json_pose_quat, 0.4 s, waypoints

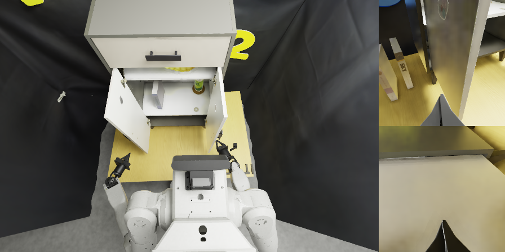R 393 -162 329, 87 39 -30, -28 -13 -95, 0. L 311 443 346, 89 -38 -27, -39 -92 -2, 0. Camera 60 31 1607, 33 0 -94, -2 -100 -1
{"right": {"position": [0.393, -0.162, 0.329], "rotation": [0.495, -0.678, 0.439, -0.323], "gripper": 0.000}, "left": {"position": [0.311, 0.443, 0.346], "rotation": [0.114, 0.778, -0.167, 0.595], "gripper": 0.000}}

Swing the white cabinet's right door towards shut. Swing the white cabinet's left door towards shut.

{"left": {"position": [0.376, 0.432, 0.334], "rotation": [0.143, 0.750, -0.180, 0.620]}}
